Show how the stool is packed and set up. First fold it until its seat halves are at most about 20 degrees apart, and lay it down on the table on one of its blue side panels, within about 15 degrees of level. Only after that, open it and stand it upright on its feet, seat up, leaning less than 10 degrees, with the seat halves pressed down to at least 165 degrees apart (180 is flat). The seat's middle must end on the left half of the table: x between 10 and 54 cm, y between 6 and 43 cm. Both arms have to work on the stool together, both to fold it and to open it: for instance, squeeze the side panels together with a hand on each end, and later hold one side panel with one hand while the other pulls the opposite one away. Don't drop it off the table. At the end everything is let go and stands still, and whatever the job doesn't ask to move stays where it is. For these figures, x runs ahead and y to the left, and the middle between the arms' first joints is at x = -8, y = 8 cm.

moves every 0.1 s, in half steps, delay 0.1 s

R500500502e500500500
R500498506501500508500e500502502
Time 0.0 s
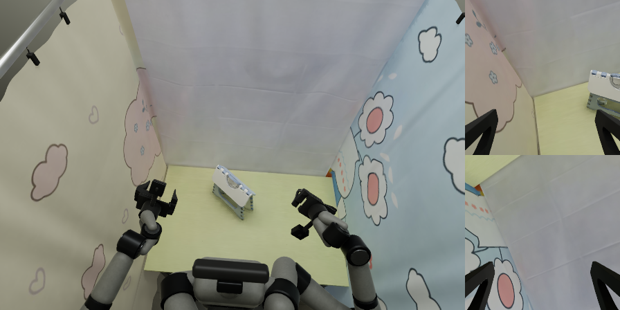C556 R568709348502563578416460535089e599737254 L442711358511538592594526478089e411706236

R503498512501502514500e500504504
R507498518501504520500e500508506
R510496525502506524500e501508508
R512496531502508530500e501510510
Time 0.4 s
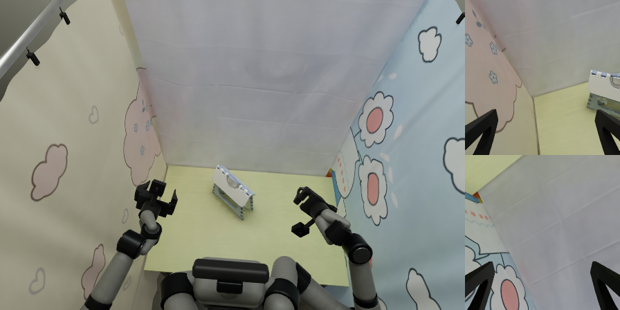C556 R570710350498564577420452537089e599738255 L442711358511538592594526478089e411706236

R514496535504508536500e501514510
R519496539505510540500e499518512
R521496543503512542500e501518516
R523496549505512546500e501518518
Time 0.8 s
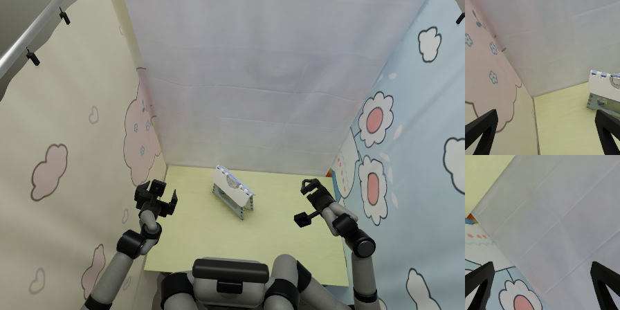C556 R573711358486562578438434542089e599741257 L442711358511538592594526478089e411706236

R526498552505514548500e499522520
R528504556503516550500e500524522
R526504560504516552500e498524526
R528508564504518554500e498526526
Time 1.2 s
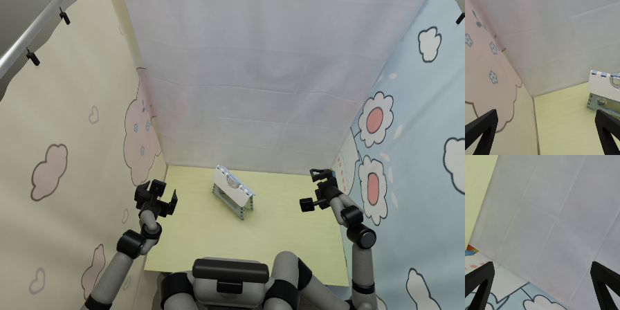C556 R578713369474554580469417546089e599745261 L442711358511538592594526478089e411706236

R529514566504518554500e496526528
R523522567502520554500e494528532
R519528569500522552500e492528535
R511532569497520550500e491526539
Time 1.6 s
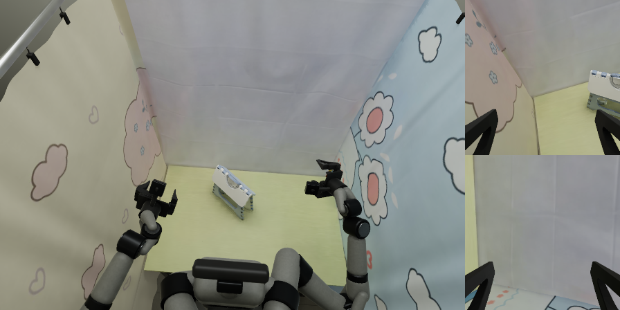C556 R583719382465543583510413549089e598751266 L442711358511538592594526478089e411706236

R503538570495520548500e491524543
R495546569493520547500e489524543
R480550566491520543500e485524545
R468554562487518541500e483522547
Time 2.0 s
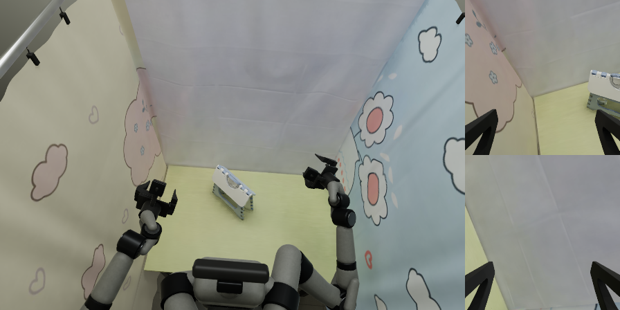C556 R582731396463536586545426550089e595756274 L442711358511538592594526478089e411706236

R454552557485516537500e483518549
R443552550484516531500e481516549
R433554543482514525500e479514550
R422552533481510521500e479512550
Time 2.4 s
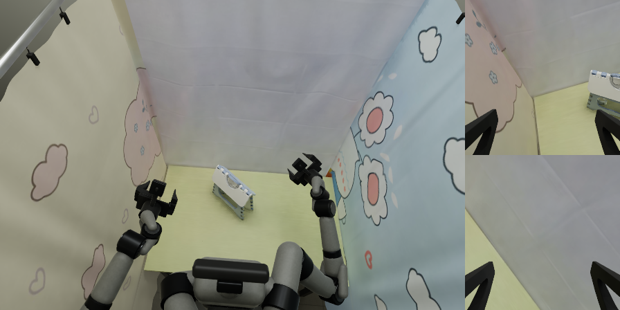C556 R570745407463538585567449553089e592760284 L442711358511538592594526478089e411706236

R414546526481508517500e477508550
R409544516481508511500e477506548
R406538506480506507500e477502548
R408532496482504503500e477500546
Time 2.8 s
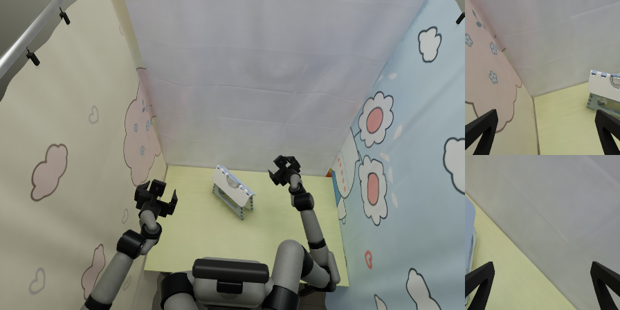C556 R551757410461547579575466557089e587762293 L442711358511538592594526478089e411706236

R409528488482502499500e477498542
R413524482484500495500e477498540
R420518477485498493500e479496538
R428516473487498491500e480494533
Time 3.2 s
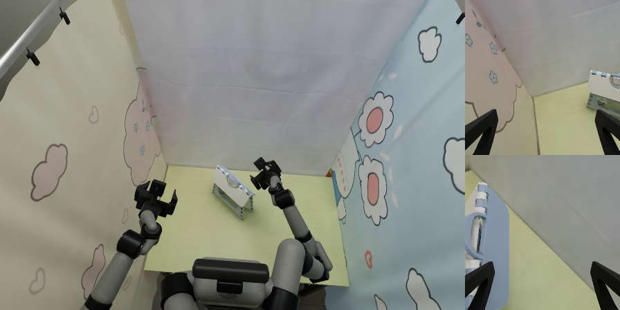C556 R532765407461558571575475562089e582762301 L442711358511538592594526478089e411706236

R434514470489498491500e482494529
R444510472493498488500e484494527
R454506471493496488500e486492523
R462504473495496488500e487494521
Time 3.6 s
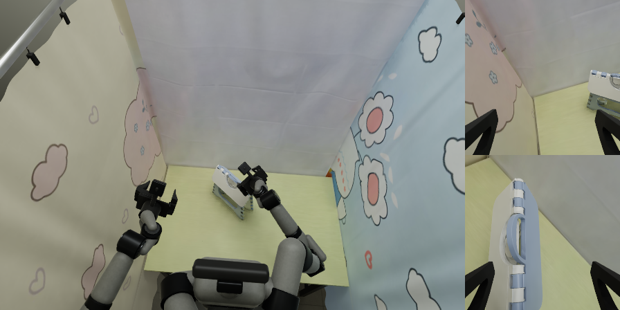C556 R518769400462566565571476566089e578762306 L442711358511538592594526478089e411706236

R470502478497498490500e489494519
R479502481497500492500e491494515
R487500487497500492500e493494513
R489500491e495496508
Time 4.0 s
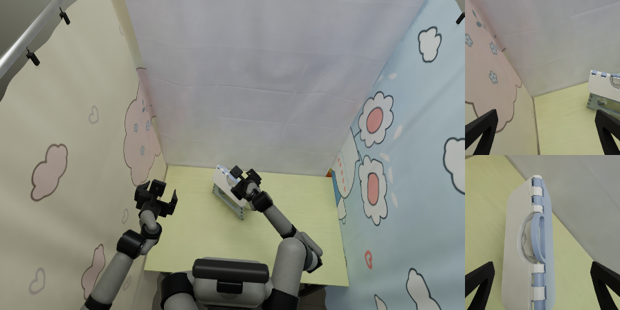C556 R512770395465570562569474568089e576761309 L442711358511538592594526478089e411706236

R496498498e498498504
hold
hold
R504502500
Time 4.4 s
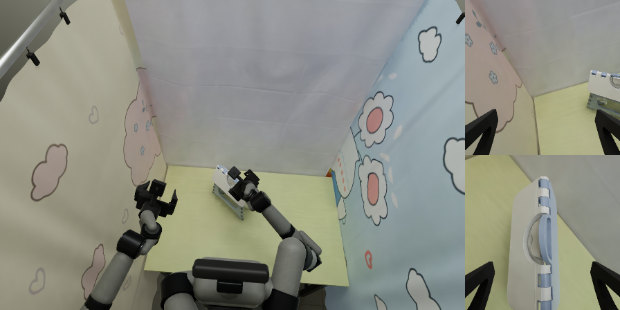C556 R510770394465571561568474569089e575761310 L442711358511538592594526478089e411706236

R504502500
hold
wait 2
R499518512505502488482
R494536524508504477482
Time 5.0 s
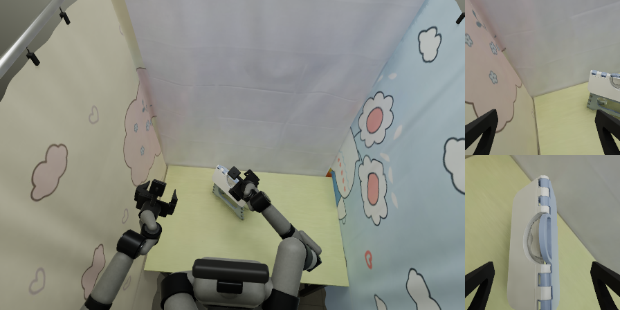C556 R511771395467571562568472568085e575760310 L442711358511538592594526478089e411706236

R488544529508504475473
R486532531512504477484
R489516521509502485491
R491516519505502492486
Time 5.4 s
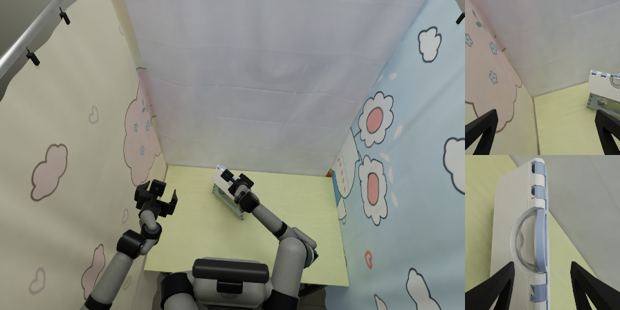C556 R509779399482572566564457564052e572759314 L442711358511538592594526478089e411706236

R494516522505502492486
R491520519503500492492e491490517
R493512513e497488514
R493506511502500500489
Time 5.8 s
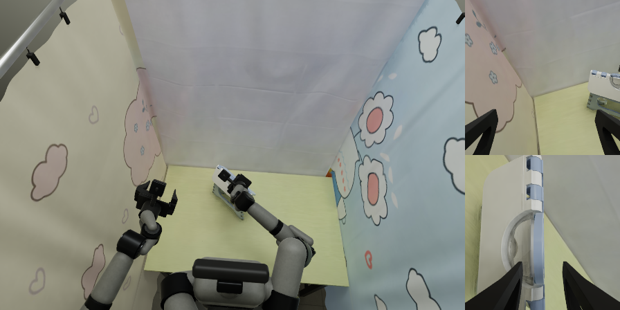C556 R509782403488571569562451561037e570758316 L442711358511538592594526478089e411706236

R493510509500500500489
R493514509498498500494
R493512511
R493510511
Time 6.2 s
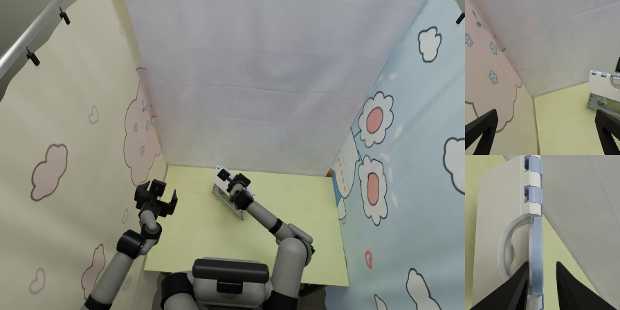C556 R509784405489571570561450561025e569758317 L442711358511538592594526478089e411706236

R493508509
R494504504500500502475
R494502502500500502475
R494502500500498502488
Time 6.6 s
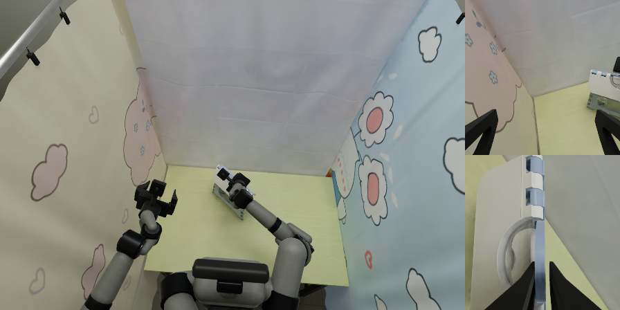C556 R508786406489571570561450561011e569757318 L442711358511538592594526478089e411706236

R496502500500498502492
R496502500498498502492
R494500500498500502492
hold
hold
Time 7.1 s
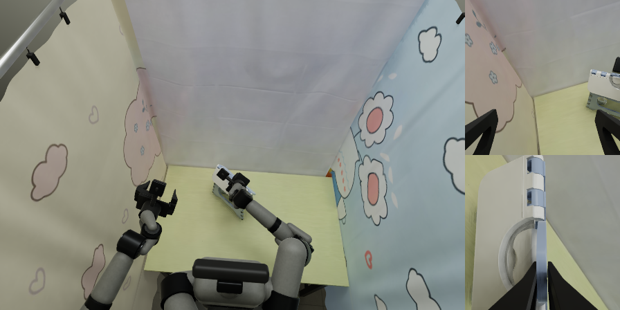C556 R508786406488571570561450561009e568757318 L442711358511538592594526478089e411706236

hold
hold
R502488502500496500492 L525514512496512498500
R504476504500490500492 L550526525492524499500
R506472506502490500492 L548528525490524499500
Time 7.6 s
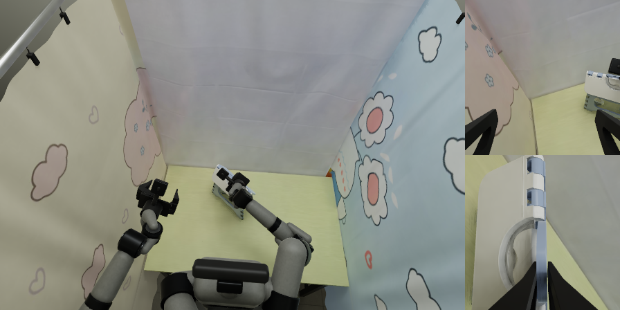C556 R508785406487571569560451563009e569757318 L445712359516538591593526473089e411703238

R507474510504484500492 L548530525490524499500
R503478512504474502492 L556534528488528499500
R507478512504478500492 L548534521488524499500
R513480511504480498492 L548532523490522499500
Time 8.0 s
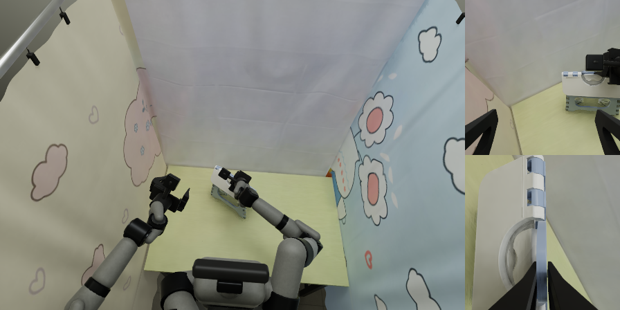C556 R508784407478572566552452571009e576750319 L455717365531544584587523456089e409690245

R507482512504474500492 L554536526488526497500
R507484512504476500492 L550534523488524499500
R513488511504480500492 L546536523488524501500
R511490511502478500492 L550538529490526499500
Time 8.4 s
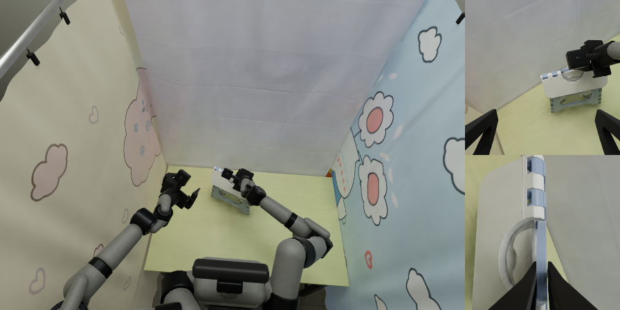C556 R509783408467571562540451577009e582744318 L465723369545549575579518441089e410678257

R511488511502478500492 L548538527490524499500e494470583
R513484515504480498492 L544548525490522499500e490484587
R513484515504480500492 L538564525486522497500
R513484517504478500492 L538574527484522499500
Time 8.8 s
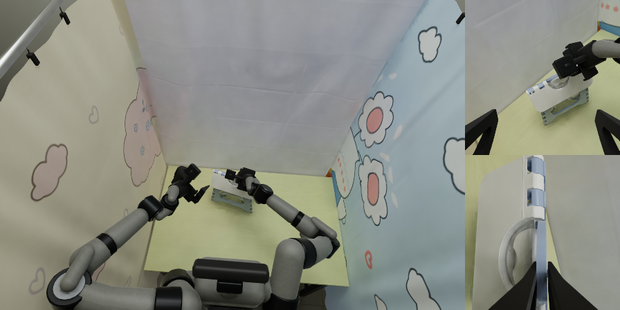C556 R510783409458572555528452583009e587739317 L474730376557552564568514428089e410672273

R513484515504478500492 L536558534492522499500
R513484515504478498492 L534560532494522498500
R511482517506478498492 L526568530492518499500
R513482517506478500492 L522566533494516498500
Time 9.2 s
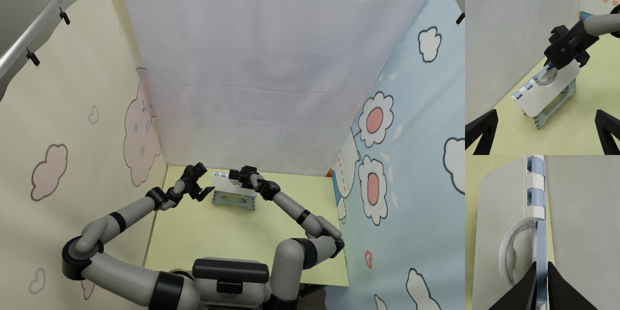C556 R511784410449572547514453587009e589736317 L479742382565555553558509419089e411671291

R511484515504478500492 L518568531494514500500
R513486515504478500492 L514570529494514500500
R511484517506478500492 L516568529496514498500
R509484515506478500492 L514568529496512498500
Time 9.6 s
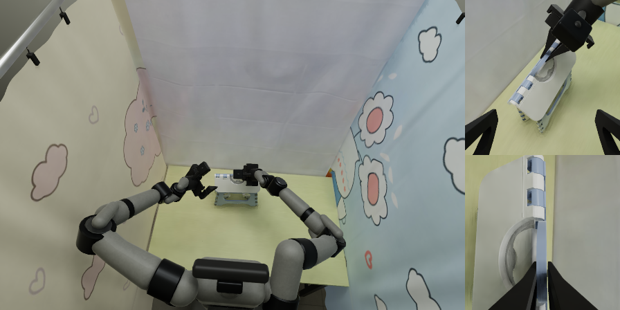C556 R513784411442572538500453588009e589734317 L482755389569556545551506414089e414676306

R507484516504478500492 L512570529496512498500
R503480514504476500492 L514568529496512498500
R503478516504478500492 L514570529494512498500
R501480514504480502492 L514564525496512498500
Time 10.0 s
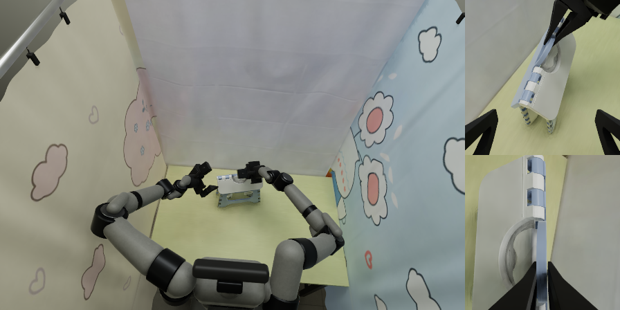C556 R516784413437572530487452587009e588734319 L483767395572557540546504411089e416683316

R499482512504486502492 L511542515498508498500
R497482510504488502492 L509534509498506498500
R499482510504488502492 L509530513498508498500
R499480512506490500492 L507530516498506500500
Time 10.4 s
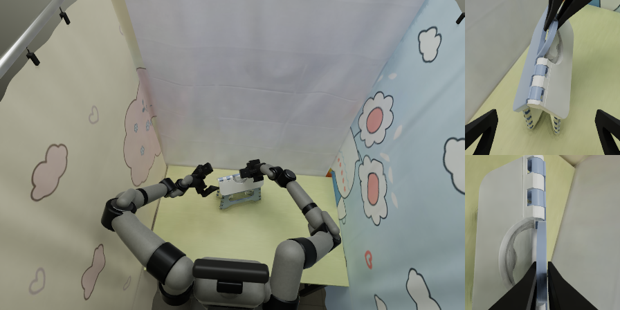C556 R516784413434571522477452585009e586734321 L484777400574557535541502409089e419691324

R499482512504490500492 L509528509
R497480510504492502492 L509520507500506498500
R499480510504494502492 L507514508500506498500
R499482508504494502492 L504514506
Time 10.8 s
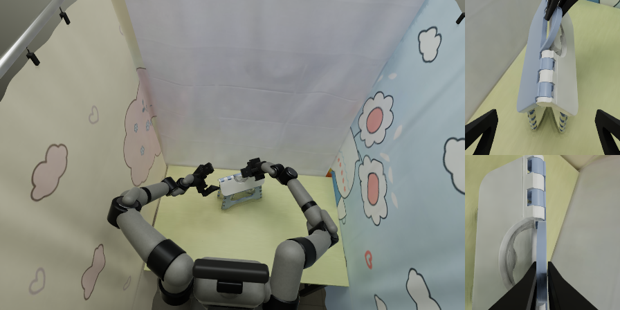C556 R517784414433572519472452583009e584734323 L485782402575557532539501408089e420695328

R499482510504494502492 L506514506
R497482510504494500492 L506512506500504498500
R497482508504496500492 L506512506
R497480508 L504506504
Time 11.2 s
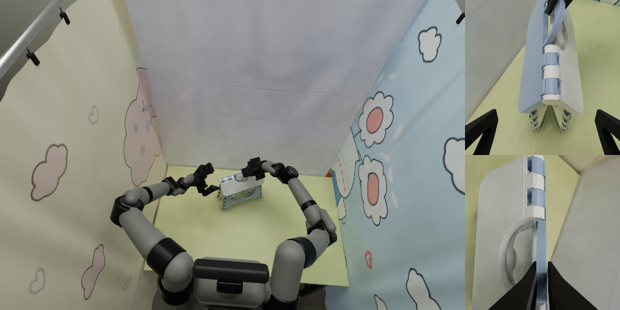C556 R517784414432572516469452582009e583735324 L485785404576557531538500407089e421697329

R499482508 L506502500
R499482508 L504498502
R496486506 L504498502
R496492502 L504498502
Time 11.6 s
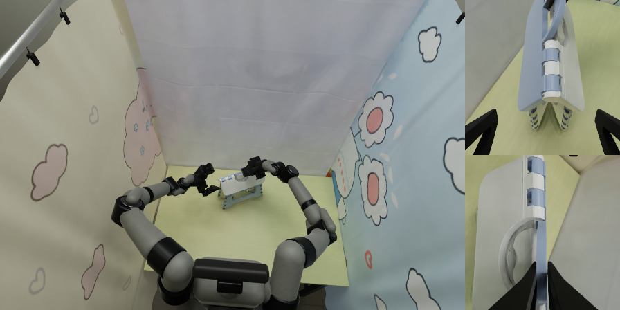C556 R518783415433572517469452582009e583734324 L485785404576557531538500407089e422698330

R496496500
hold
hold
hold
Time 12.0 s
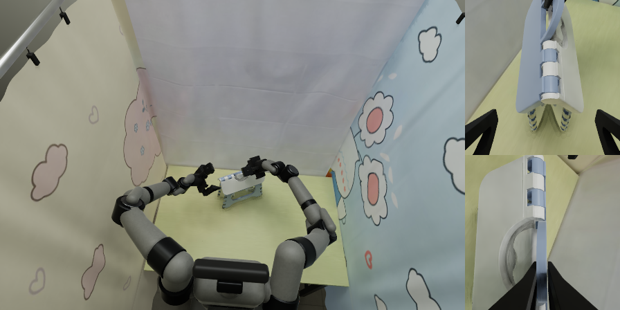C556 R517782415432572517469451581009e583734324 L486785404576557531537500407089e422698330

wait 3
L518518505
L531532508
L534530504
L526526506500500500492
L517520513500498502492
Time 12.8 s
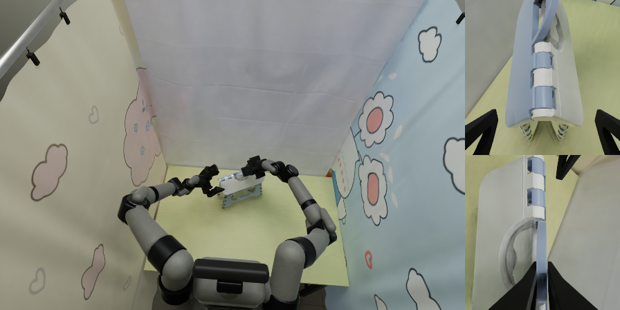C556 R517782415432572517468451581009e583734324 L491790404577557529535499406087e425702333

L517520509
L516518505
L508518505
L505516508
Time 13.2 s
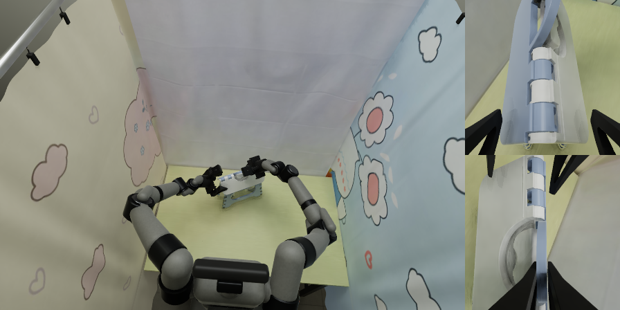C556 R517782415432572517468451581009e583734324 L495793406578556528535499406081e427705335

L500510506
R500500500490500497492 L498506504500498502473
R498500502479500493492 L494504504500498502473
R498498504473500492492 L496504502500498502477
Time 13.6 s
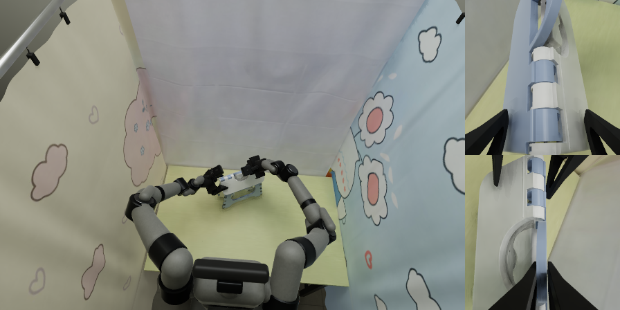C556 R517782415434573514467454583009e582733325 L496794406577556529535499406061e428706336

R498498506475502492492 L498502500500498502493
R498498506475502492492 L500502500500498502487
R500502504473502492492 L496502500500498502491
R498500506473502492492 L498502500500498500487
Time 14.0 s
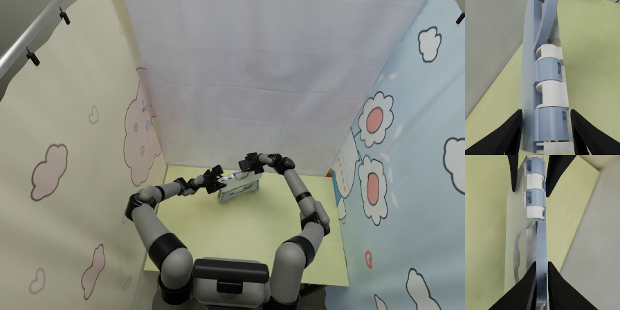C556 R516782416439579501464471589009e577730330 L495794407577557530536500407041e428707336

R500500504473502492492 L500500498500500500492
R500500502484502495492 L500500500500500500485
R500500502494502498492 L500500498500500500486
L498500500500500500487
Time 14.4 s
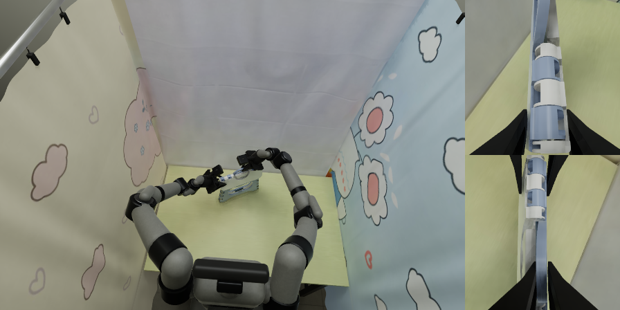C556 R516782417442581491463484592009e571728335 L496794407577557530536500407034e428707336

L500500500500500500487
hold
hold
hold
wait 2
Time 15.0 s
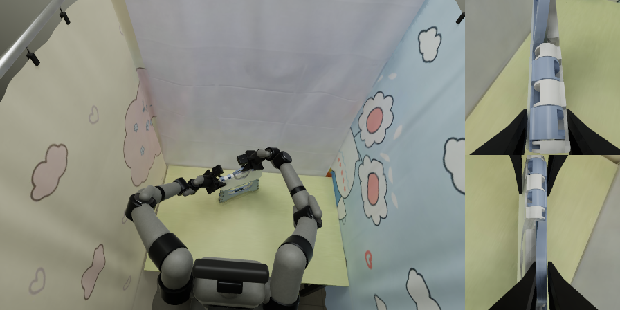C556 R516782417442581490463485592009e571728335 L495794407577557530536500407034e428707336

L500500500500500500523
L500500500500500500523
L500500500500500500517
hold
